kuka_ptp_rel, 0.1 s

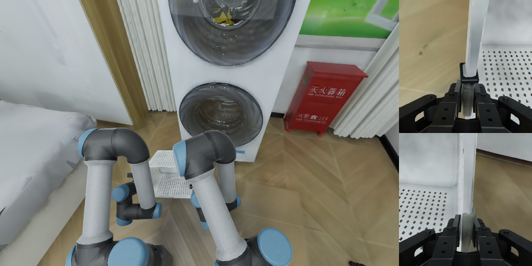R joints -157 -34 140 -233 -108 17, 409 -12 210, 66 -6 -75, -3 -100 5, 12. L joints -181 -31 143 -239 -99 4, 444 336 196, 59 -17 -79, -17 -98 8, 11. Camera -110 -4 1231, 68 -2 -73, -6 -100 -3

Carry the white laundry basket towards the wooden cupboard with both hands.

R: PTP_REL {A1 3.68, A2 3.19, A3 -4.47, A4 -0.04, A5 -4.40, A6 2.59}
R: GRIP(0.2)
L: PTP_REL {A1 4.06, A2 2.77, A3 -4.04, A4 -0.76, A5 -3.92, A6 3.51}
L: GRIP(0.0)
